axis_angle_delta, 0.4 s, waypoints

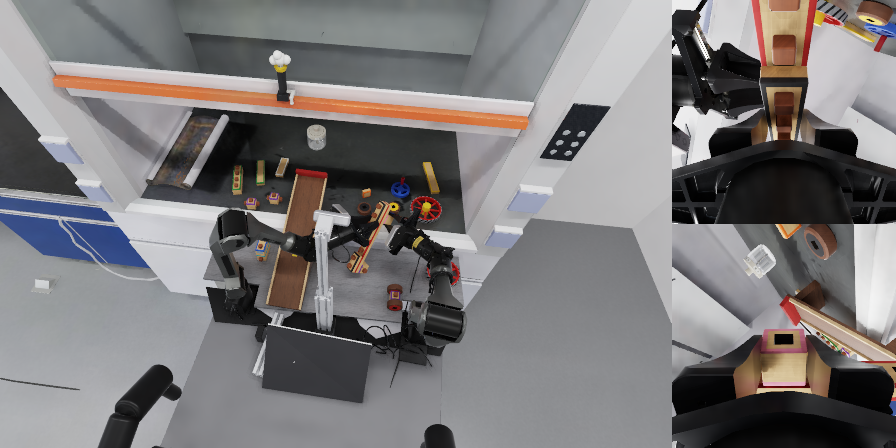R 259 -158 144, 70 66 -26, -58 31 -75, 31. L 233 -99 156, 62 -78 -2, 73 59 -33, 31. Camera -461 -101 1108, 57 10 -82, 17 -98 1

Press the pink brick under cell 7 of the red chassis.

right position: -1.1 1.4 1.3; rotation: 0.32 -0.38 0.87 5.1; gripper: 1.5
left position: -0.2 -0.3 -2.4; rotation: 0.85 0.51 -0.14 4.0; gripper: 1.5
